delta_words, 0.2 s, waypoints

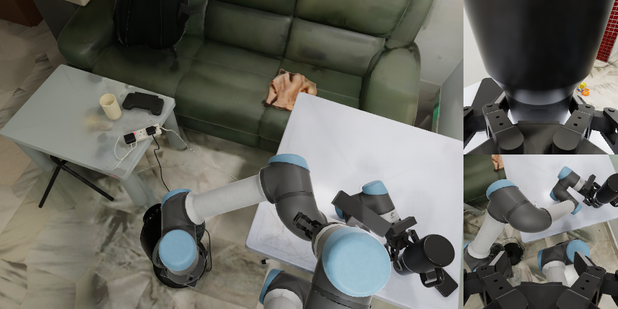R 186 700 189, 13 93 35, 81 11 -58, 85. L 622 1281 261, 41 38 -83, -90 0 -44, 72. Camera 1645, 0 88 47, 100 0 0

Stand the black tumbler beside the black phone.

R right 0 L right 3 down 5 near 11 cw 1 close 24
